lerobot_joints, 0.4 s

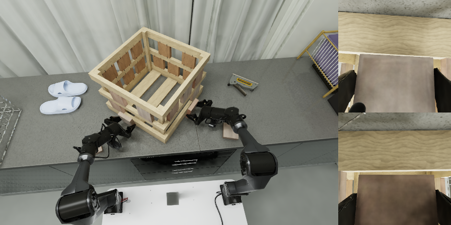R joints -2 89 -57 75 48 81, 378 -136 98, 51 69 -51, -80 60 2, 77. L joints 9 74 -40 -77 42 -84, 338 197 95, 68 -53 -52, 61 79 -1, 77. Camera -88 1 882, 51 -2 -86, -7 -100 -2
{"right_j1.pos": -2.0, "right_j2.pos": 88.6, "right_j3.pos": -56.7, "right_j4.pos": 75.5, "right_j5.pos": 48.2, "right_j6.pos": 80.9, "right_grip.pos": 77, "left_j1.pos": 8.6, "left_j2.pos": 74.4, "left_j3.pos": -39.6, "left_j4.pos": -76.5, "left_j5.pos": 41.8, "left_j6.pos": -84.5, "left_grip.pos": 77}

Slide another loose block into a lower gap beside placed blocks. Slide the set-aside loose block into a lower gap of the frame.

{"right_j1.pos": 1.5, "right_j2.pos": 91.0, "right_j3.pos": -59.5, "right_j4.pos": 75.5, "right_j5.pos": 44.2, "right_j6.pos": 82.2, "right_grip.pos": 60, "left_j1.pos": 4.5, "left_j2.pos": 76.9, "left_j3.pos": -42.5, "left_j4.pos": -76.1, "left_j5.pos": 37.6, "left_j6.pos": -86.8, "left_grip.pos": 60}
